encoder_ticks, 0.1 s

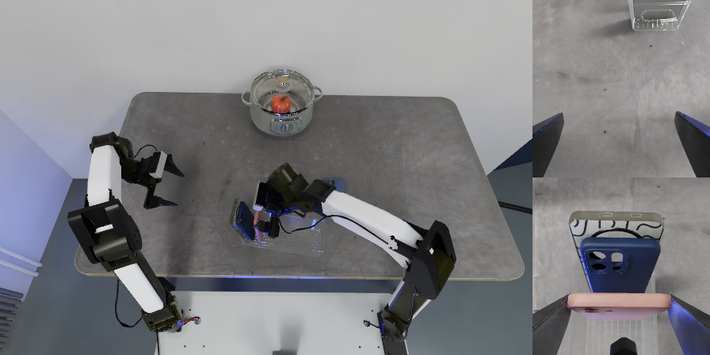R joints 49 99 81 -38 -17 -26, 258 65 150, 9 59 -80, 99 -15 0, 74. L joints 19 108 94 -88 38 121, 334 306 153, 2 -65 -76, -99 9 -10, 87. Camera -89 50 925, 52 0 -86, 0 -100 1
2601,3176,2969,1617,1860,1754,74,2267,3279,3118,1050,2480,3423,87

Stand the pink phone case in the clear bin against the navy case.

2610,3205,3013,1581,1873,1753,33,2267,3279,3117,1049,2481,3423,88
